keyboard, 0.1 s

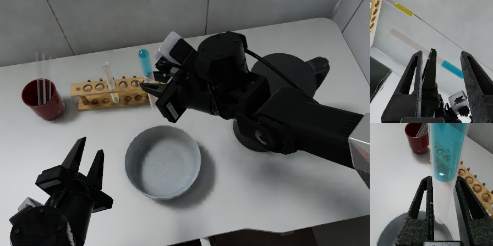R -63 474 313, -79 40 46, 50 0 87, 17. L -152 483 188, 5 24 97, -52 -82 23, 34. Camera 756, 0 90 44, 100 0 0

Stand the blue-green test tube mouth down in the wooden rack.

R> a2 f4 w11 e3 x15 L> e2 j9
